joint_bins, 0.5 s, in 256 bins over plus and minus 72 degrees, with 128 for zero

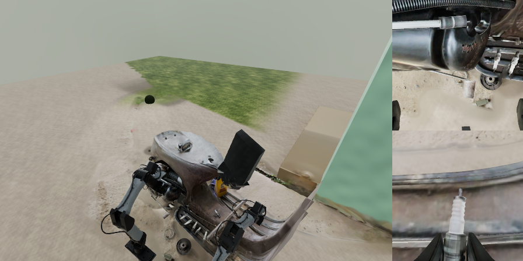R joints -9 142 117 -24 0 1, 626 -328 45, 64 -10 -76, -17 -99 -2, 21. L joints 13 76 98 -84 7 12, 273 273 310, 48 -1 -88, -1 -100 1, 98. Camera -298 -414 1273, 71 48 -51, 56 -83 0

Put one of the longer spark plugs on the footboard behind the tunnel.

128 128 130 126 127 128 18 128 128 128 128 128 128 255
